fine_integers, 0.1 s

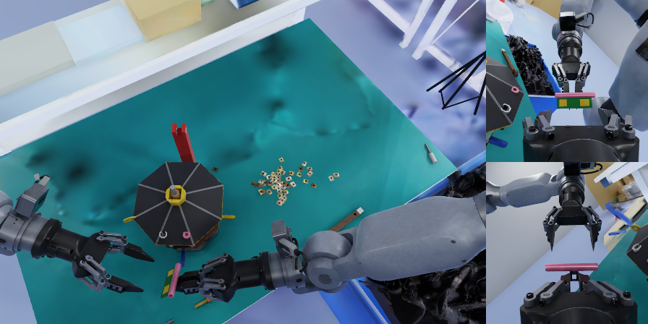R 264 132 225, 0 98 -19, 80 -11 -58, 13. L 287 180 249, -39 -86 -35, -80 12 59, 73. Camera 167 11 906, 45 -5 -89, -12 -99 0
26394,13163,22480,-16138,-8180,-6697,1276,28651,17971,24912,15325,-11839,3137,7292

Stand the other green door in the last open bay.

26399,13163,22477,-16149,-8164,-6693,0,28960,18558,25209,15322,-11849,3160,7307
